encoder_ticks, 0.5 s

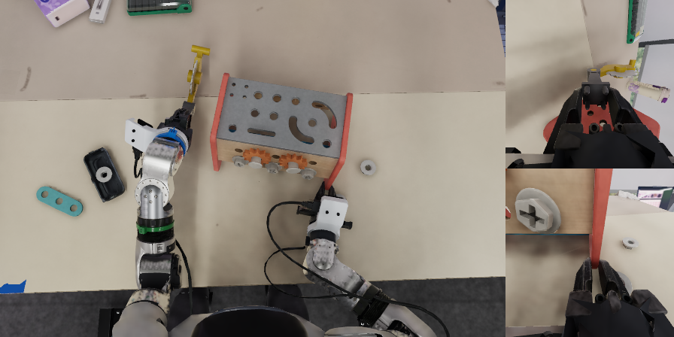R joints -3 -46 42 -22 43 -3 -58, 282 -170 23, 93 -19 -32, -20 -98 0, 11. L joints -41 5 8 3 -94 12 72, 411 119 79, 71 -9 -70, 67 -21 71, 34. Camera 103 -6 847, 26 -1 -97, -2 -100 1
2011,1521,2530,1796,2535,2017,1385,11,1583,2108,2144,2085,973,2189,2871,34

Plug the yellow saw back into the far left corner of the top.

2011,1521,2530,1796,2535,2017,1385,0,1845,2240,2146,1805,969,2356,2739,0
